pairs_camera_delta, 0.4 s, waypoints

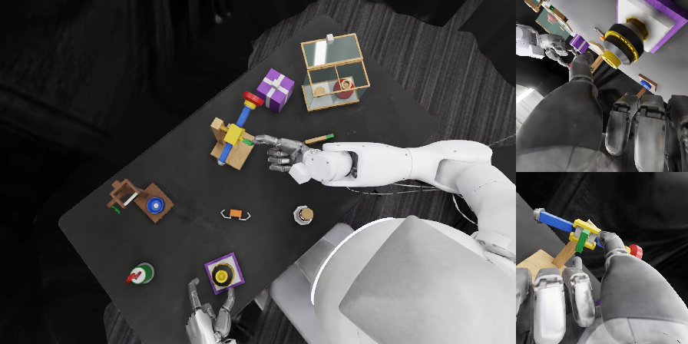R -3 -84 868, -98 -15 -16, 17 -8 -98, 47, tips -50 -69 201, -48 -126 200, -22 -77 98, -3 -78 93, 16 -85 82. L -120 329 850, 18 -59 79, -97 -23 5, 86, tips -61 46 199, -63 145 198, -28 75 100, -8 77 94, 9 86 86. Camera 996, 0 -19 -98

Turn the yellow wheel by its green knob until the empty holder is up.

R: position x=-20 y=+3 z=+0 rotation rx=+11.3 ry=+4.5 rz=+0.1 grip=+3 thumb thumb_x=+0 thumb_y=+1 thumb_z=+0 index index_x=-1 index_y=-1 index_z=+0 ring ring_x=+0 ring_y=+0 ring_z=+0 | L: position x=+0 y=+0 z=+0 rotation rx=+0.0 ry=+0.0 rz=-0.1 grip=+2 thumb thumb_x=+0 thumb_y=+0 thumb_z=+0 index index_x=+0 index_y=-1 index_z=+0
